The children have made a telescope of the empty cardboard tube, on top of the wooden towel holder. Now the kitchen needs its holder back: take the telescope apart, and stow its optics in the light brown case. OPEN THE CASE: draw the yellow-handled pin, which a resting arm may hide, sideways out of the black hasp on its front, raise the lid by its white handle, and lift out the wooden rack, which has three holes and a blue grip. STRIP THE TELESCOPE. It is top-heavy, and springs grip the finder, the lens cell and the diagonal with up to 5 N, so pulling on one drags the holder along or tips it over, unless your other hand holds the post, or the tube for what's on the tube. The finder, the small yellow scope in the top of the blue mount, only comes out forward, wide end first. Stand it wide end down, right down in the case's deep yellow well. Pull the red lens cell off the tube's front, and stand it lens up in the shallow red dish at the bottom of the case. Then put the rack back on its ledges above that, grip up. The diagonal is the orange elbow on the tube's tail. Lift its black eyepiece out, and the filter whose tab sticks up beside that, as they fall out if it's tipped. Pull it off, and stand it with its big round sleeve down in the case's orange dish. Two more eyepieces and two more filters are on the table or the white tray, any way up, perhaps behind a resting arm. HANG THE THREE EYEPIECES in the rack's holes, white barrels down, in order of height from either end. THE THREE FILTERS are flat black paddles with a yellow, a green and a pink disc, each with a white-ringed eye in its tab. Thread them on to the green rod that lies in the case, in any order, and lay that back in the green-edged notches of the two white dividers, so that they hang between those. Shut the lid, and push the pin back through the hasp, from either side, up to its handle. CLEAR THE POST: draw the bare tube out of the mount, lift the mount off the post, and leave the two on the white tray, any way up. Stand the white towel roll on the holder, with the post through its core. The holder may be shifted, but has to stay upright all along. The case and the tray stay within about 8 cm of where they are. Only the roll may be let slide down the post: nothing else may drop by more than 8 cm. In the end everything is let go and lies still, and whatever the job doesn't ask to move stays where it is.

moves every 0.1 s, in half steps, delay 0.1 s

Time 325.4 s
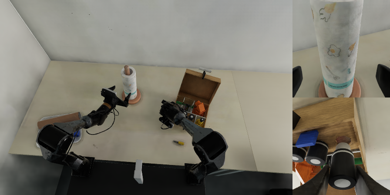C561 R550724358538584539425504566032 L469708380543529585589500455099

R500516498
R498514498
R498510500
R498510500
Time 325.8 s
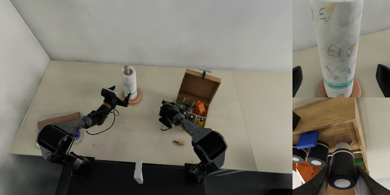C561 R550725358539583540425504566032 L469708380543529585589500455099

R494512494
R487512491
R490512493
R494512496
